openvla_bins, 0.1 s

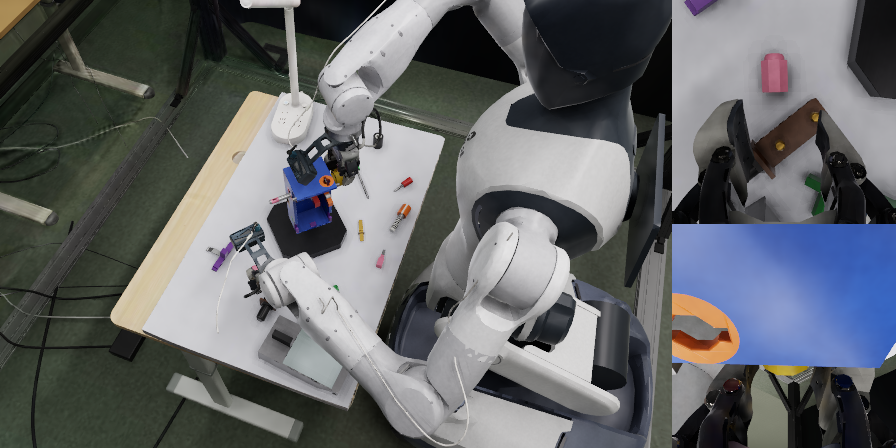R 16 -106 1272, -1 54 84, -40 -77 49, 40. L -159 112 1326, -31 2 95, 85 -45 28, 49. Camera 1244, 0 -54 -84

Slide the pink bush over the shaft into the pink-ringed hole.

128 128 128 128 128 128 72 127 130 129 124 130 127 100
